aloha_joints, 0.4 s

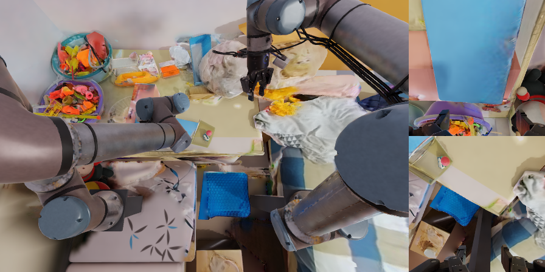R joints 103 -69 84 -73 -93 -198, 438 -201 378, -52 -18 -84, 49 -86 -12, 50. L joints 38 -65 121 -105 -60 -149, 414 327 189, 5 75 -66, -100 6 -1, 88. Camera 73 16 942, 32 -1 -95, 0 -100 1
[0.667, -1.138, 2.105, -1.838, -1.049, -2.603, 1.00, 1.794, -1.196, 1.465, -1.277, -1.629, -3.448, 0.57]

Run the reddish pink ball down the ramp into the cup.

[0.583, -1.494, 2.136, -1.478, -1.106, -2.675, 1.00, 1.794, -1.196, 1.465, -1.277, -1.629, -3.448, 0.57]
